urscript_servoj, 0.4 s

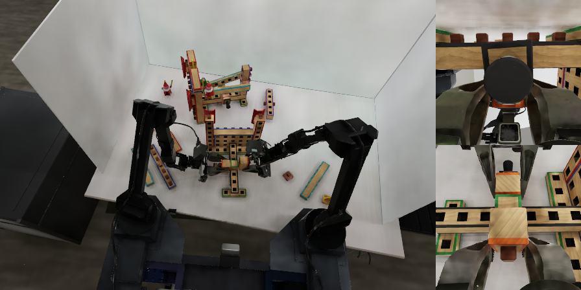R joints 18 20 46 80 41 -147, 255 -51 60, -4 67 -74, 100 6 0, 31. L joints -14 43 49 -108 78 -179, 250 25 64, 7 -97 -23, 100 7 1, 31. Camera -197 31 996, 50 3 -87, 7 -100 1
servoj([0.3100, 0.3433, 0.8065, 1.3965, 0.7209, -2.5691]) # right
rq_move(138) # right
servoj([-0.2398, 0.7447, 0.8482, -1.8870, 1.3554, -3.1159]) # left
rq_move(137) # left

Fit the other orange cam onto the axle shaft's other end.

servoj([0.3811, 0.3382, 0.8467, 1.5310, 0.7434, -2.6664]) # right
rq_move(255) # right
servoj([-0.3087, 0.7387, 0.8342, -1.8844, 1.3653, -3.1142]) # left
rq_move(255) # left
